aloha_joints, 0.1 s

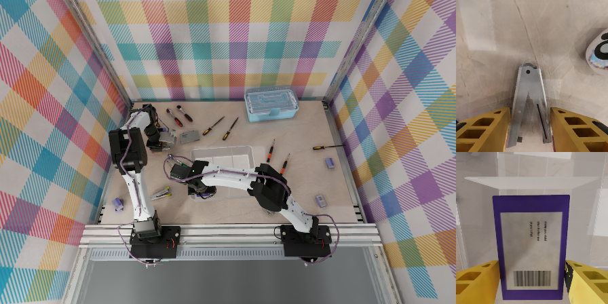R joints 72 129 108 -64 11 65, 181 118 61, 21 2 -98, 9 -100 -1, 59. L joints 7 129 100 -61 3 96, 425 350 19, -1 -5 -100, -100 -2 1, 38. Camera -162 6 950, 51 0 -86, 0 -100 -1
[0.128, 2.253, 1.739, -1.064, 0.055, 1.678, 0.41, 1.257, 2.258, 1.891, -1.109, 0.194, 1.140, 0.63]

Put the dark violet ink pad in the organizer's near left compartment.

[0.128, 2.277, 1.764, -1.076, 0.053, 1.679, 0.25, 1.248, 2.267, 1.887, -1.114, 0.191, 1.135, 0.77]
